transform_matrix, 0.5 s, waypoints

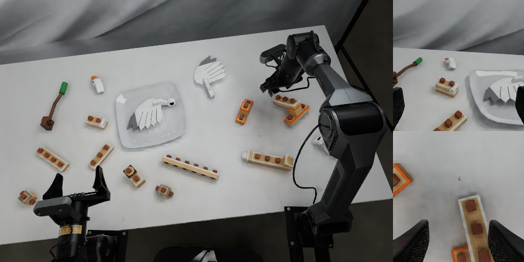R 420 -294 98, 7 0 -100, 35 -94 2, 54. L 180 306 193, 99 4 -16, 4 -100 4, 100. Camera -20 -13 840, 40 1 -92, -11 -99 -6
right matrix: 0.936 0.347 0.066 0.420 0.348 -0.938 0.005 -0.294 0.064 0.019 -0.998 0.098; gripper: 0.054
left matrix: 0.159 0.044 0.986 0.180 0.051 -0.998 0.036 0.306 0.986 0.045 -0.161 0.193; gripper: 0.100

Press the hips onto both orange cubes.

right matrix: 0.818 0.575 0.003 0.403 0.575 -0.818 0.003 -0.326 0.004 0.000 -1.000 0.084; gripper: 0.056
left matrix: 0.159 0.044 0.986 0.180 0.052 -0.998 0.036 0.306 0.986 0.045 -0.161 0.193
